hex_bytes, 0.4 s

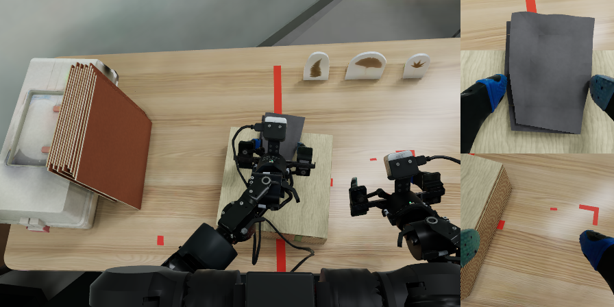R 217 788 258, -12 67 73, 99 0 16, 94. L 19 830 355, 14 66 73, 99 -3 -16, 83. Camera 928, -10 92 38, 99 11 0

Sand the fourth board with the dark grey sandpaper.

80E80F7FE7F480A80300F7AF7FB84D80B8047FD001
